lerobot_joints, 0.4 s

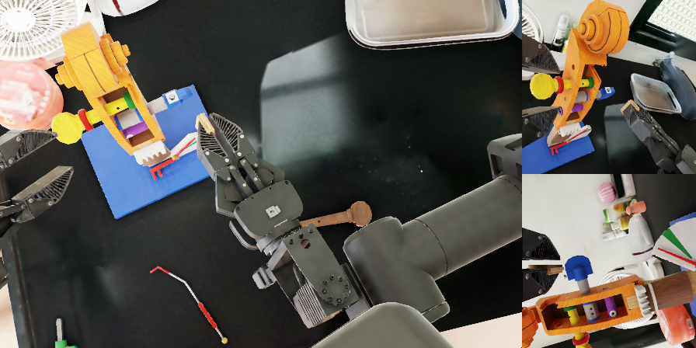R joints -27 -42 80 -137 143 7 84, 384 -22 226, 99 9 -12, -5 96 27, 10. L joints -52 84 -53 -128 26 2 -41, 422 146 282, 33 -74 -59, -79 12 -60, 41. Camera 190 1 928, 16 -8 -98, -46 -89 0
{"right_j1.pos": -26.9, "right_j2.pos": -41.5, "right_j3.pos": 80.4, "right_j4.pos": -137.4, "right_j5.pos": 142.6, "right_j6.pos": 7.4, "right_j7.pos": 84.1, "right_grip.pos": 9, "left_j1.pos": -52.0, "left_j2.pos": 84.3, "left_j3.pos": -52.5, "left_j4.pos": -127.7, "left_j5.pos": 26.0, "left_j6.pos": 2.4, "left_j7.pos": -41.2, "left_grip.pos": 38}

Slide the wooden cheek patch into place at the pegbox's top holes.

{"right_j1.pos": -30.3, "right_j2.pos": -31.4, "right_j3.pos": 78.2, "right_j4.pos": -135.6, "right_j5.pos": 143.2, "right_j6.pos": -9.8, "right_j7.pos": 90.8, "right_grip.pos": 0, "left_j1.pos": -52.0, "left_j2.pos": 84.3, "left_j3.pos": -52.6, "left_j4.pos": -127.6, "left_j5.pos": 26.1, "left_j6.pos": 2.3, "left_j7.pos": -41.3, "left_grip.pos": 39}
